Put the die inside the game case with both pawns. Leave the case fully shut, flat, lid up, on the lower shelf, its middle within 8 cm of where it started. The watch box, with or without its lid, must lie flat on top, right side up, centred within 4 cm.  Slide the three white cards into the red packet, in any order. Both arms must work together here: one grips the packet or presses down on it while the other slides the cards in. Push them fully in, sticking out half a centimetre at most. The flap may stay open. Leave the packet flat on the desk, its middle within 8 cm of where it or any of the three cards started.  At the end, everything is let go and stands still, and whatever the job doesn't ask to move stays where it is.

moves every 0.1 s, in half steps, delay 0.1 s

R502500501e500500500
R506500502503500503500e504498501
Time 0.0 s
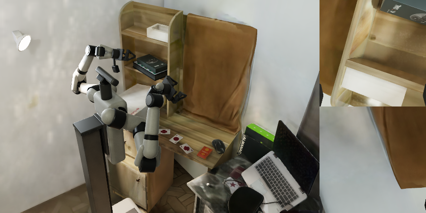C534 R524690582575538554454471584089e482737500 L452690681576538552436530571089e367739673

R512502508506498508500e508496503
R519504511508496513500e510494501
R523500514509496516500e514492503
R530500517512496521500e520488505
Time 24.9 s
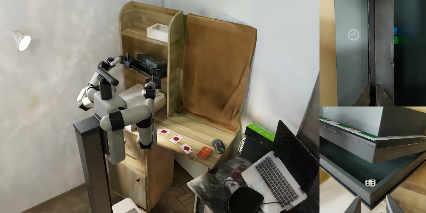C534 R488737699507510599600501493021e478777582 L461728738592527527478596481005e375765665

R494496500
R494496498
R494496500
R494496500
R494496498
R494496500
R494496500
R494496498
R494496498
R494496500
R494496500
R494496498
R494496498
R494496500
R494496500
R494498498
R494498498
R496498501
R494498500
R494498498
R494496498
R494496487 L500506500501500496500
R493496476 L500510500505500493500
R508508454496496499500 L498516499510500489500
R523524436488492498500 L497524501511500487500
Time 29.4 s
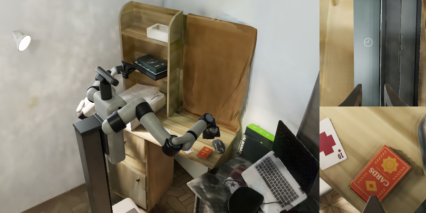C534 R569792605487590542599509511000e511733525 L456734731596497530503600500019e375776651

R544520467484498498500 L493514495
R536514477488498498500 L494512500
R523506489492498499500 L495512502
R513504492 L495512502
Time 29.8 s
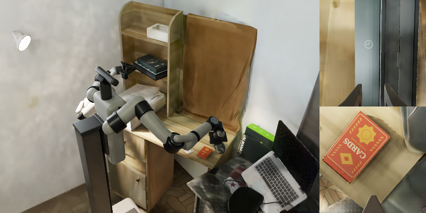C534 R578797597488594532599509510000e513733530 L455734729596498529502600500019e375777649

R504502499 L497512503
L497512503
L497508503
R499496502 L497508503
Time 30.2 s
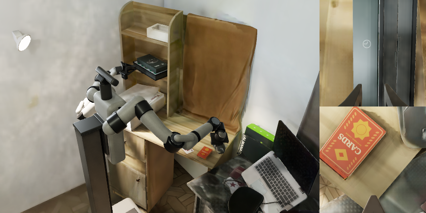C534 R579798597488594531599510509000e513733531 L455734729596498530502600500019e375777649

L497508503
L497508503
L497508503
L497506503
L497504501
hold
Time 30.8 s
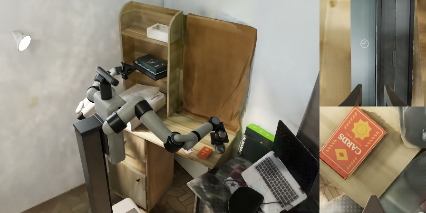C534 R579798597488594531599510510000e513733531 L455735729595499530501600499019e375777649

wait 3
L503508492500502500500
L505514485500504500500
L514532460500508500500
L523544440501512498500
L533564418501518498500
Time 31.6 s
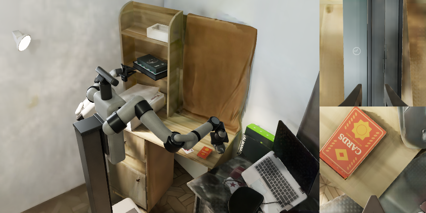C534 R579797597488594531599510510000e514733531 L456739725596499527501600499019e374779645

L532576409499520497500
L538578399501522498500
L540578398500520500500
L551568397501522504505
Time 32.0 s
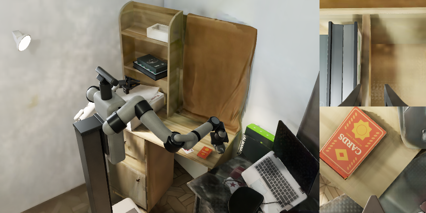C534 R579797597488594531599510510000e514733531 L463754706599499513501600499019e374783635

L556560401501522509505
L567548405505522517511e520514479
L576544404505524521508e524514492
L589536408506526530515
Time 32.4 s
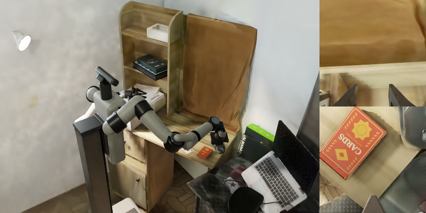C534 R579797597488594531599510510000e514733531 L476768686600509497491600501029e376785629

L596524415509526535511
L601516417514526539517
L603516417514526539512e555498572
L597512424512520538515e570498565
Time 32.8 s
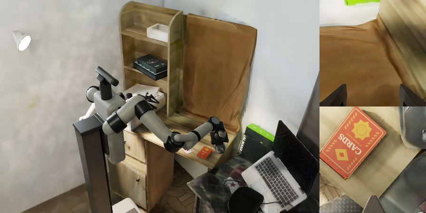C534 R579797597488594531599510510000e514733531 L496775667591535480466594508049e381786637

L590508432510514537509
L578508441508504537511
L572508447506498536507
L565510449505490535507
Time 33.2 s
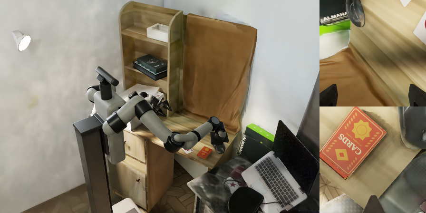C534 R579797597488594531599510510000e514733531 L513779652575561475441579516065e396785646

L561508452505484535500
L555504452503476535505
L551504457502472537500
L545502456501470534500e587472511
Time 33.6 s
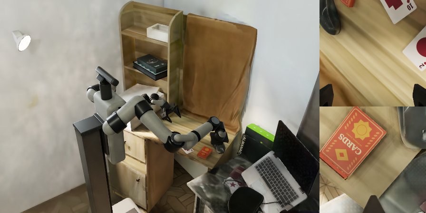C534 R579797597488594531599510510000e514733531 L523783641557581485419559508071e412783647

L544502458501466534500e589438561
L540500463505464535500
L537502473509462535500
L534498480513462536500e639310570
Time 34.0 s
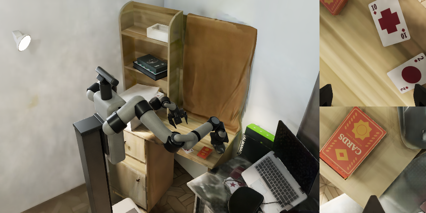C534 R579797597488594531599510510000e514733531 L531787629535593494407534484072e432769655

L539494480511462536500e636326505
L543486468510466527500
L538492465507472524500
L525514464503478522500
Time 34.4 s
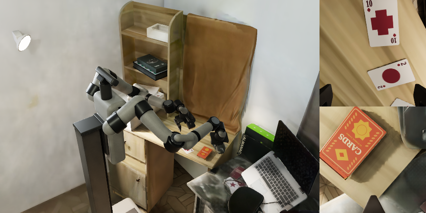C534 R579797597488594531599510510000e514733531 L537789625510599505409511460072e455740658

L521524471503480520500
L512540479502488511500
L507552486502496505500
L502568494e506512477
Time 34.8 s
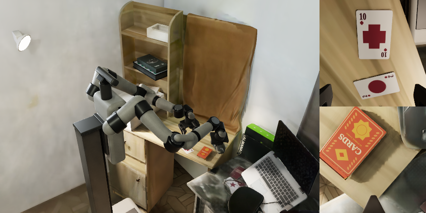C534 R579797597488594531599510510000e514733531 L540795619497600505414500449072e465735646

L499574502e502512482
L501560504
L503550499
L501534496
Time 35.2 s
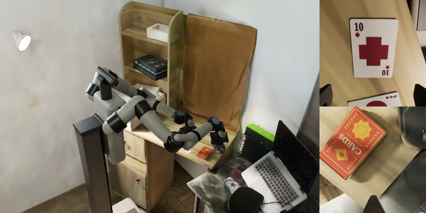C534 R579797597488594531599510510000e514733531 L540809620495600506414499448072e465738642

L504522501
L507508505
L505502504e503490499
L504498506e504488501
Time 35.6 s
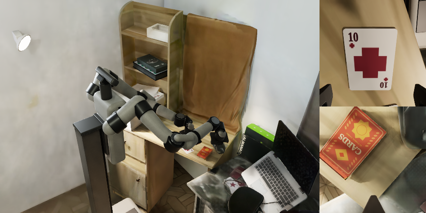C534 R579797597488594531599510510000e514733531 L539813619495600505414498448072e465740640

L506496508
L506498508
L504500508
L504498508
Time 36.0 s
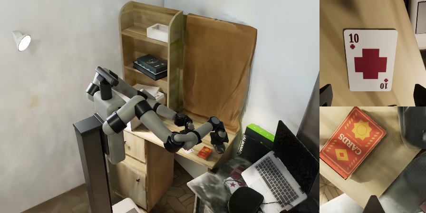C534 R579797597488594531599510510000e514733531 L540813619495600505415499448072e465739640

L504498508
L504498508
L504498508
L504498508
L502500505
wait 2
L499504502
L499510504
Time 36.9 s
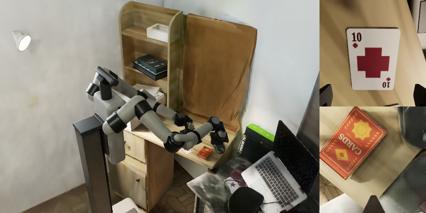C534 R579797597488594531599510510000e514733531 L540812619496600506414500448072e465739640

L497514503
L495516502
L494518504
L494518506
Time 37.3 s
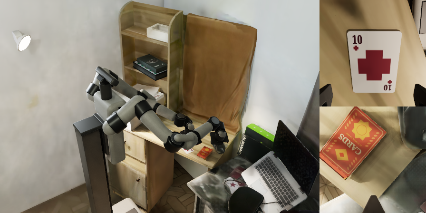C534 R579797597488594531599510510000e514733531 L540814619497600506414501449072e465740640

L494518506
L496518505
L496518505
L497518503
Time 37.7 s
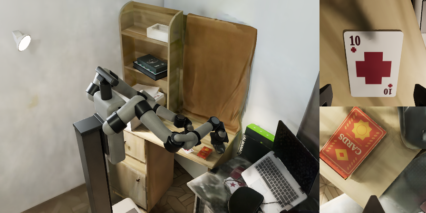C534 R579797597488594531599510510000e514733531 L540816620497600507414500449072e465741640

L500516500
L499516502
L501514498
L501512496
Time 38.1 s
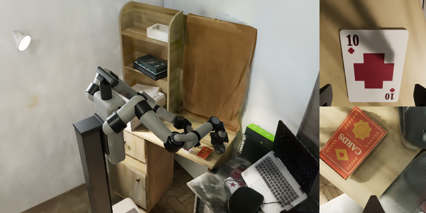C534 R579797597488594531599510510000e514733531 L539820621496600507414500449072e465743640

L499514496
L501516498
L501510498
L499508497
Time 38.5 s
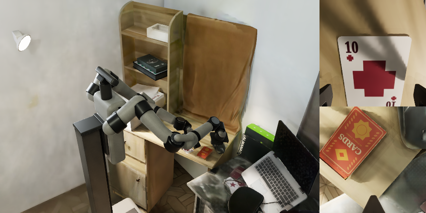C534 R579797597488594531599510510000e514733531 L539822621496600507414500449072e465744639

L501508498
L501510498
L500510500
L501510498
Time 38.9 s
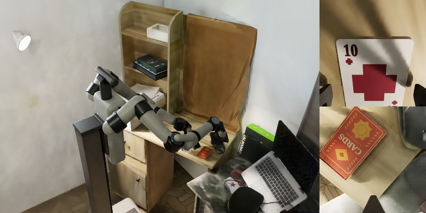C534 R579797597488594531599510510000e514733531 L539823621496600507414500449072e465744638

L501510498
L499510497
L499512497
L500500500
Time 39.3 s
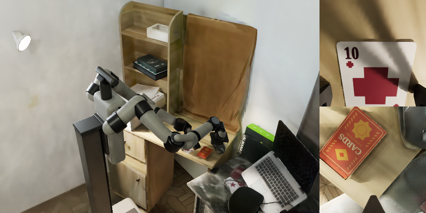C534 R579797597488594531599510510000e514733531 L539824621496600507414500449073e465744637

hold
hold
hold
L500504500
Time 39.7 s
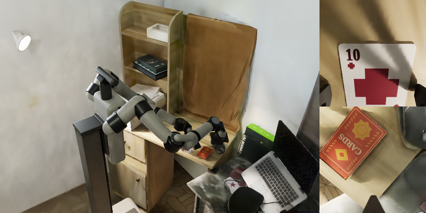C534 R579797597488594531599510510000e514733531 L540824621497600507414501449073e465744637

L500504500
L499504497500500500495
L497504501500498500495
L499504502500498500490
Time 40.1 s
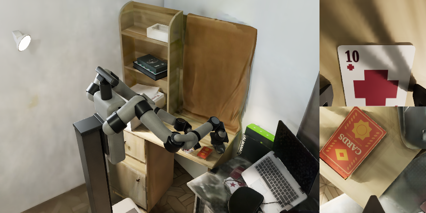C534 R579797597488594531599510510000e514733531 L540824620497600507414500449069e465744637

L500502500500500500490
L499502502500500500490
L499504502502498501490
L500502500500498500490
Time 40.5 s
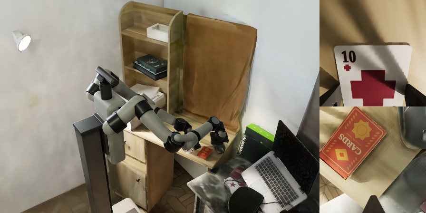C534 R579797597488594531599510510000e514733531 L540824621497600507414501449055e465744637

L497504503500498500490
L497504501500500500495
L499502502500500500495
L497504501500498500495
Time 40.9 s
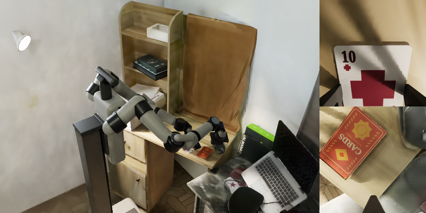C534 R579797597488594531599510510000e514733531 L540824620497600507414501449054e465744637

L497504501500498500505
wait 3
R499502502498494499500 L498500499
R496506505497490497500 L497496501
R490510511493480495500 L499492502
R485518514489472494500 L499490502
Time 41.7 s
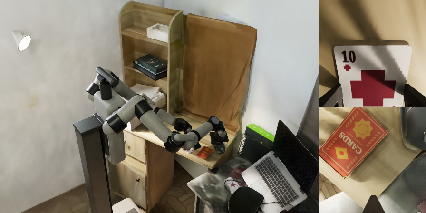C534 R579798597488595528598508515000e514732532 L540824620497600507414501449054e465744637

R481518519489466494500 L499474502
R483516517491466495500 L498458499
R486516516489466494500 L497446509501512503500
R484518516489466494500 L492446516501522503500
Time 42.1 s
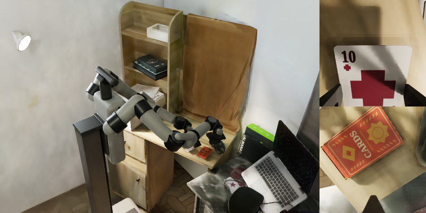C534 R575802600487597518592506538000e514733534 L540818620497600507413501450054e464743641

R483516517489466496500 L484462533502534501500
R484516516489466494500e505488521 L477478543502544501500
R485516518489468494500e505486521 L469494551501548503500
R489512519490468492500 L471498553503550503500
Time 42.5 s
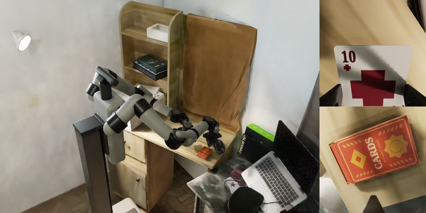C534 R571806603487599506580507560000e515732537 L537811624500600507403502476054e460738652

R491512518490468492500 L471498551503552503500e464466560
R486518516491468495500 L473496548501554503500e464462553
R485526512491474497500 L476492549503554499500
R488524509492478497500 L475494548503552499500
